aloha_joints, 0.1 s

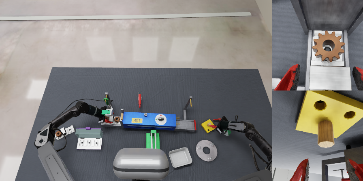R joints 17 106 -94 -153 41 -58, 446 -490 78, 37 44 -82, -77 64 -1, 42. L joints -26 136 -93 -24 54 65, 484 193 107, -2 -63 -77, -100 7 -3, 57. Camera 62 -3 1261, 48 2 -88, -1 -100 -2
[-0.450, 2.370, -1.626, -0.413, 0.946, 1.132, 0.63, 0.302, 1.842, -1.648, -2.672, 0.722, -1.009, 0.47]

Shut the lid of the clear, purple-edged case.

[-0.454, 2.363, -1.620, -0.411, 0.957, 1.127, 0.64, 0.302, 1.842, -1.648, -2.672, 0.722, -1.009, 0.47]
